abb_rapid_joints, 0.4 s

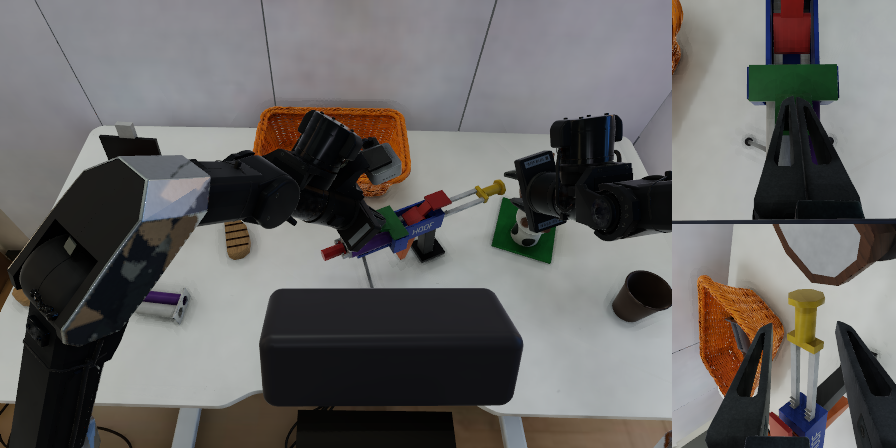R joints 10 111 -57 -10 2 79, 437 -253 150, 71 15 -69, -63 -30 -71, 39. L joints -40 126 -87 8 -18 18, 368 -37 155, 32 -64 -70, -90 -43 -2, 3. Camera -39 20 694, 59 1 -80, 1 -100 0
T_ROB_R: MoveAbsJ [10.0,110.9,-56.6,-9.6,2.0,79.3], vmax, fine, tool0;
T_ROB_R: g_MoveTo 39.4;
T_ROB_L: MoveAbsJ [-39.6,125.5,-86.7,8.1,-17.8,17.7], vmax, fine, tool0;
T_ROB_L: g_MoveTo 3.1;

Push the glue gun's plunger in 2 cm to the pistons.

T_ROB_R: g_MoveTo 40.2;
T_ROB_L: MoveAbsJ [-38.1,120.5,-85.5,13.2,-18.9,19.3], vmax, fine, tool0;
T_ROB_L: g_MoveTo 3.0;
